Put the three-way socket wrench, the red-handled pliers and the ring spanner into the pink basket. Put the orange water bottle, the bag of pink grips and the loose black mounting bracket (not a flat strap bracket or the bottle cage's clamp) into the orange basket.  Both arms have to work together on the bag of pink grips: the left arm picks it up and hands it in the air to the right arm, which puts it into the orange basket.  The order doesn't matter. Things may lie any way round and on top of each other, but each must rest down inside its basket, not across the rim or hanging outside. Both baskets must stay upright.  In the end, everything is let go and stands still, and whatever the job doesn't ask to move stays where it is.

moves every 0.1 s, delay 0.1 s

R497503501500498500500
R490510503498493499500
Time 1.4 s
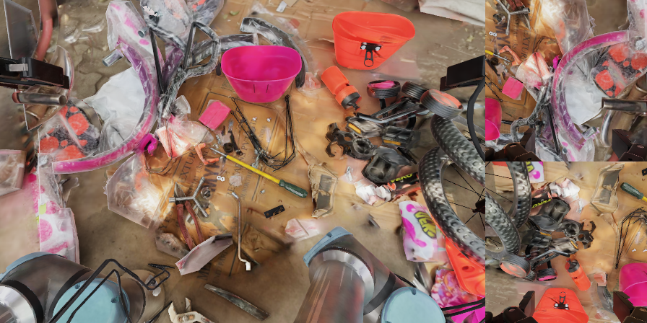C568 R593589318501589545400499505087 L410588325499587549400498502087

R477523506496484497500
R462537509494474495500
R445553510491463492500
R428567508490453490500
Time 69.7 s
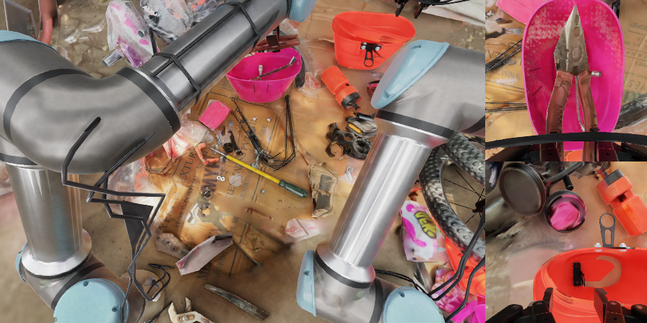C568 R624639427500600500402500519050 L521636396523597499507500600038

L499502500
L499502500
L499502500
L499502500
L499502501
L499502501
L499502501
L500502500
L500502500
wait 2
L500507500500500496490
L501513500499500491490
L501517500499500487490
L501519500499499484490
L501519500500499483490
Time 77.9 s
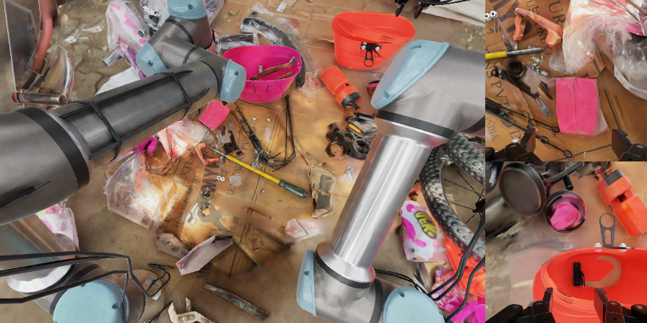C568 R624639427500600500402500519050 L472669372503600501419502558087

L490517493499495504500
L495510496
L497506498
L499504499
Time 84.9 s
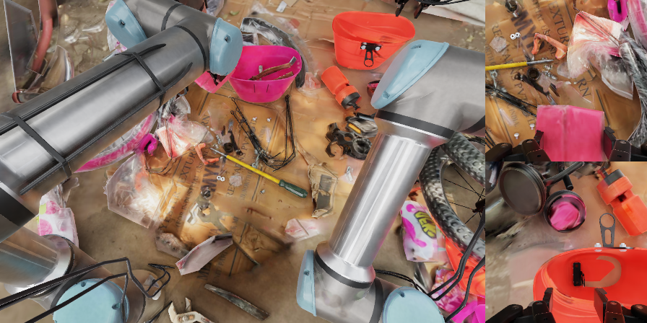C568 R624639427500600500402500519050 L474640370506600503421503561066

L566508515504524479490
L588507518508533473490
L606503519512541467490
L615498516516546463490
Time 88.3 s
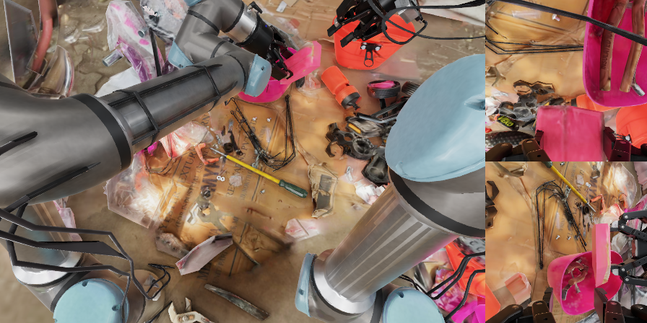C568 R552621381434575501425434503050 L532637375571571498503500600066

R464491469502500511500
R479495482501500506500
R489497490501500503500
R494498496
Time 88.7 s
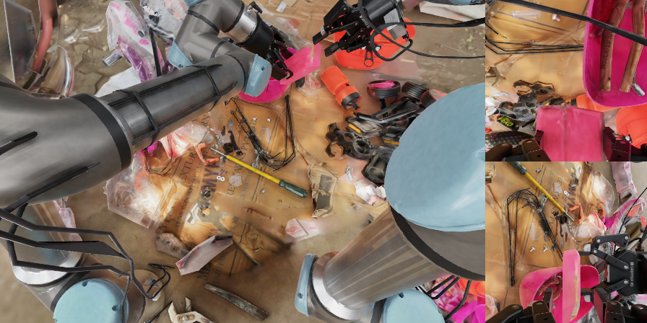C568 R545620376429571502429429502050 L532637375571571498503500600066

R497499498
R498499499
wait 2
R497503500
R495506500
R493509500
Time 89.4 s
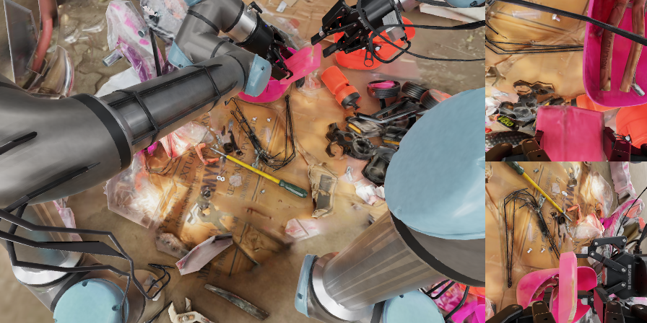C568 R544620375429571502429429502050 L532637375571571498503500600066

R493511500
R493511500
R493511500
R494511500
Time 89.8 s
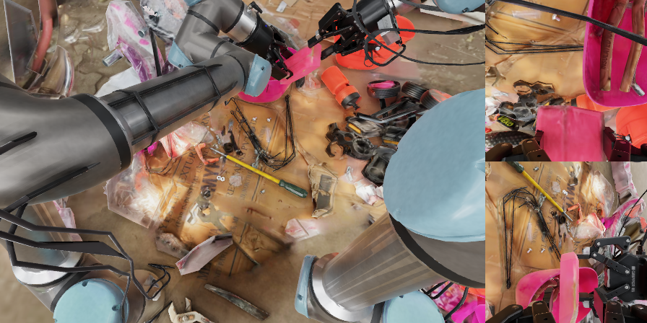C568 R543622375429571502429429502050 L532637375571571498503500600066

R494510501
R495509501
R495509501
R496508500
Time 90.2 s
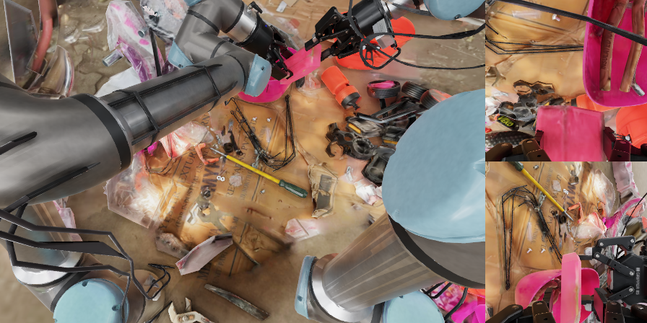C568 R541624375429571502429429502050 L532637375571571498503500600065

R496507500
R497506500
R498505500
R498505501
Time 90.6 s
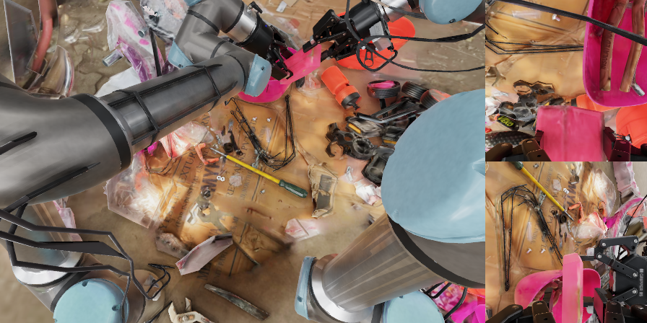C568 R541625375429571502429429502050 L532637375571571498503500600065

R497505501
R497504501
R497504500
R497504500
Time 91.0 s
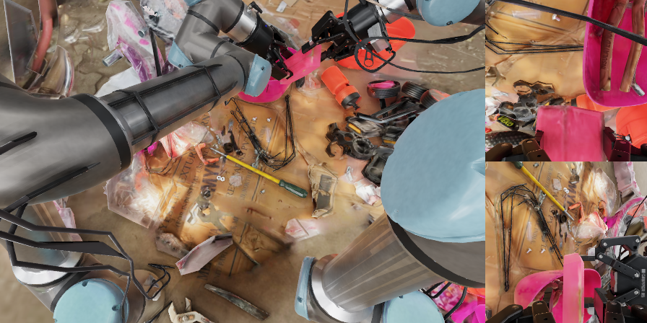C568 R540626375429571502429429502050 L532637375571571498503500600065

R497504500
R498504500
R498504500
R498504500
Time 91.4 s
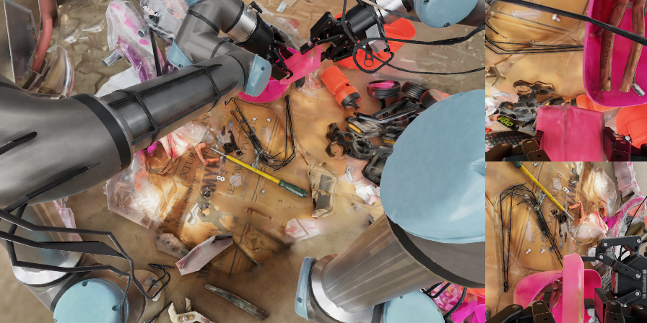C568 R539627375429571502429429502050 L532637375571571498503500600065

R497504500
R497504500
R497504501500500500460
R498504501500500500460
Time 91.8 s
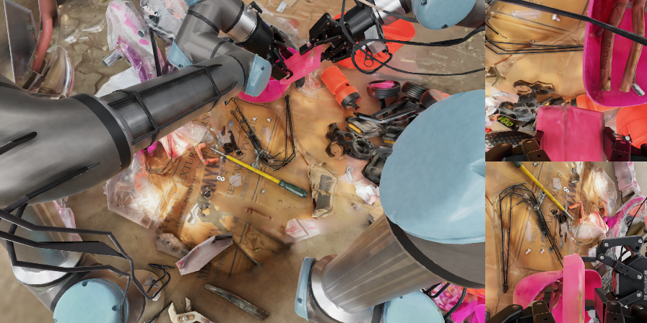C568 R539627375429571502429429502050 L532637375571571498503500600065

R499503501500500500460
R499502500
R500502500499500500460
R500502500499500500474
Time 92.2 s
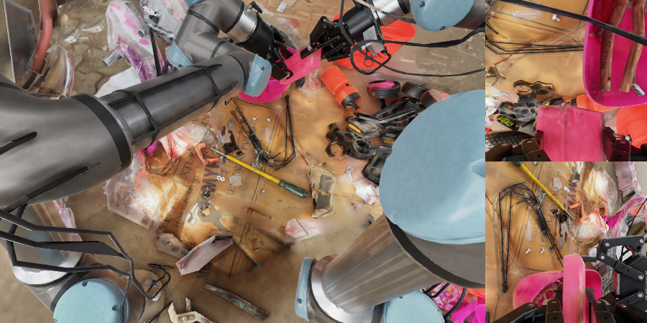C568 R538628376429571503429429501016 L532637375571571498503500600065

R500502500499500500483
R500502500499500500484
R500502500499500500484
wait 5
L500499500500500500522
L500499500500500500522
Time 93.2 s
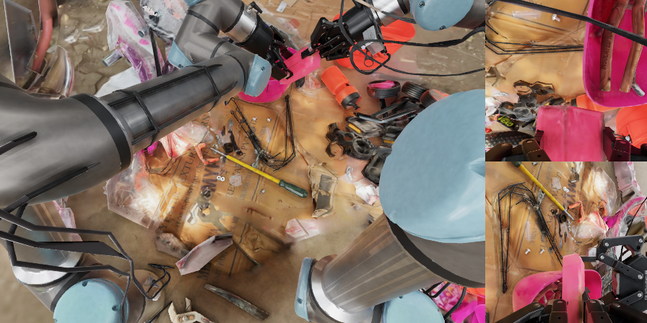C568 R538628376429571502429429502016 L532637375571571498503500600065

L500499500500500500522
L500499500500500500522
L493490500500500500520
R500501500500500500485 L486482500500500500505
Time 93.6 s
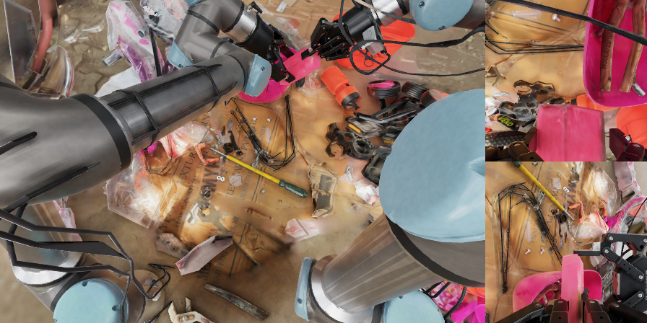C568 R538628375429571502429429502015 L532636375571571498503500600087

R500501500500500500485 L476466498
R500500500500500500485 L468453496
L462441494
L459433492
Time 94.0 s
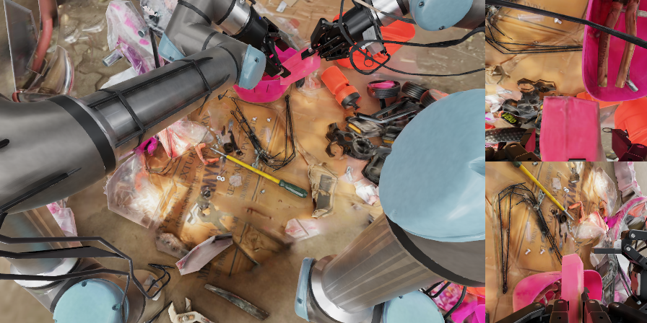C568 R538628375429571502429429502015 L525626374571571498503500600087

L460433491
L462436491
L472453493
L481469495
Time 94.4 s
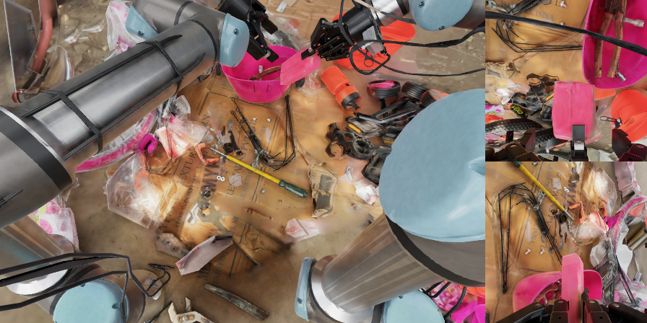C568 R538628375429571502429429502014 L517611372571571498503500600087

L489483497
L495492499
L498497500
hold
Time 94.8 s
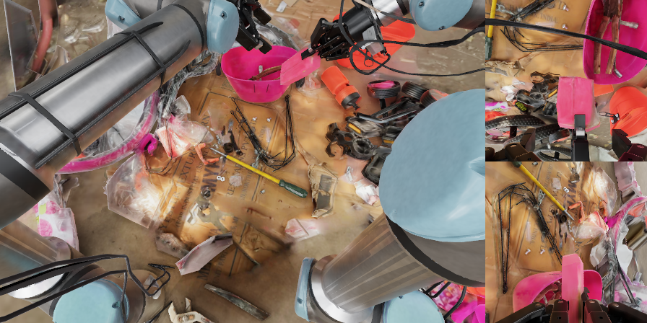C568 R538628375429571502429429502014 L514607371571571498503500600087

L501502501
L502503501
L502504501
L502504501
L502504501
R503500504500500499490 L502504501
R511500513500501497490 L502504501
R524499528501501493490 L502504501
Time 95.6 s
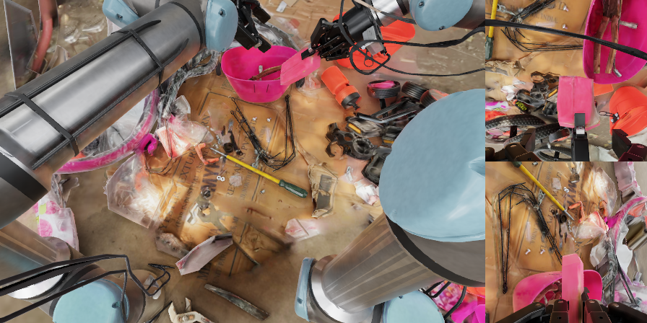C568 R539628376430571502429430502014 L514607372571571498503500600087

R539498546501502488490 L502504501
R556498563501502484490 L501504500
R571498578502503480490 L501503499
R584498588502504477490
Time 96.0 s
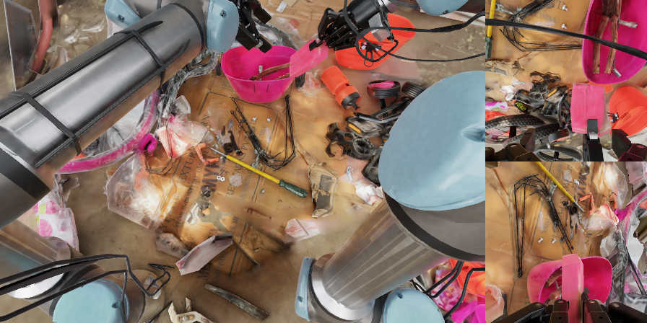C568 R548628387437578503422437502014 L515608372571571498503500600087

R594499594503506474490
R575499573502505479490
R580499573502506478490
R583499572503507478490
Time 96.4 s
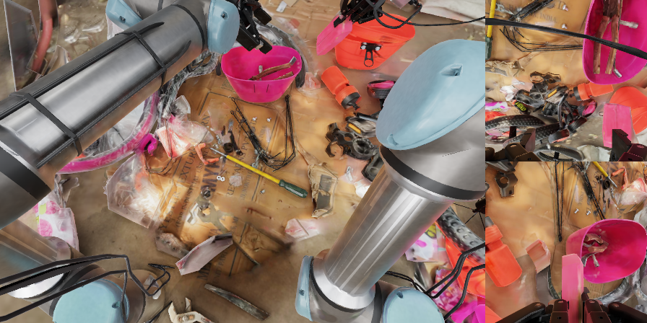C568 R568627408454588507412453505014 L515608372571571498503500600087

R590499575503509476490
R594499573504510475490
R590499567504510476490
R581499557504510479490
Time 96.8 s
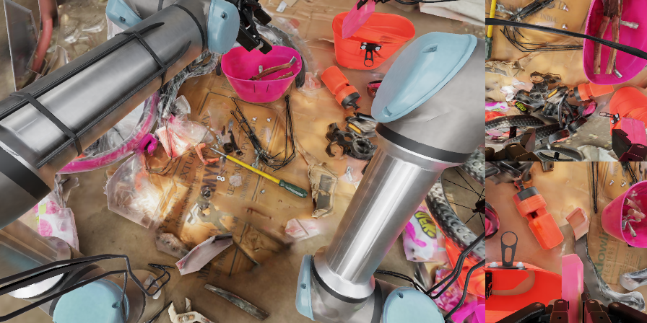C568 R589627425473595512405471510014 L515608372571571498503500600087

R568499544503508482490
R551500531503506487490
R533500519502504491490
R520500511501503495490
